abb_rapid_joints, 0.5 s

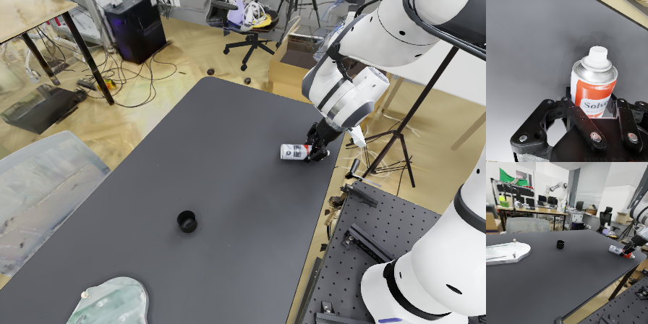R joints -41 25 -6 -138 63 155 -133, 341 -332 20, 30 15 -94, -45 89 0, 53. Camera 247 281 722, 30 -53 -79, -87 -50 0
MoveAbsJ [-40.6,24.5,-5.9,-137.7,62.9,154.7,-133.3], vmax, fine, tool0;
g_MoveTo 53.4;

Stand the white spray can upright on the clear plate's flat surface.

MoveAbsJ [-38.2,14.6,-9.3,-141.6,51.5,150.8,-121.0], vmax, fine, tool0;
g_MoveTo 13.2;
